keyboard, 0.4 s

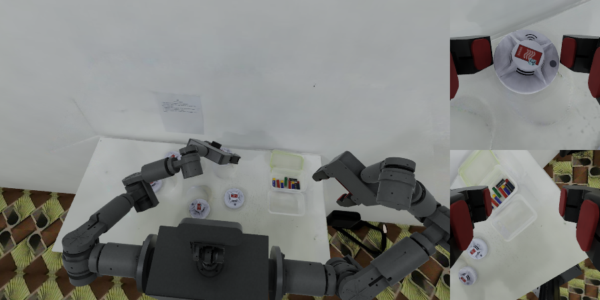R 424 985 445, 2 95 30, 67 21 -72, 106. L 14 1217 745, 31 82 48, 85 0 -53, 74. Camera 1271, 1 85 53, 100 -1 0

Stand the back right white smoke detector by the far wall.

L> d2 f1 w1 x12
